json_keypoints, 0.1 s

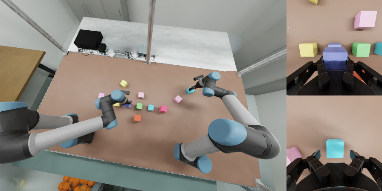R 657 -544 91, 0 0 -100, 50 -87 0, 85. L 375 157 149, 0 0 -100, 2 -100 0, 50. Camera 250 -34 959, 27 4 -96, 15 -99 0
{"right": {"points": [656.2, -544.3, 211.1, 630.6, -498.3, 91.2, 682.8, -589.3, 91.0]}, "left": {"points": [374.6, 157.8, 269.4, 375.5, 122.7, 149.5, 374.1, 192.2, 149.3]}}

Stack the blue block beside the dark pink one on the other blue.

{"right": {"points": [656.2, -544.2, 199.3, 630.6, -498.3, 79.3, 682.9, -589.3, 79.2]}, "left": {"points": [374.3, 157.9, 257.4, 374.9, 142.7, 137.5, 374.3, 172.2, 137.4]}}
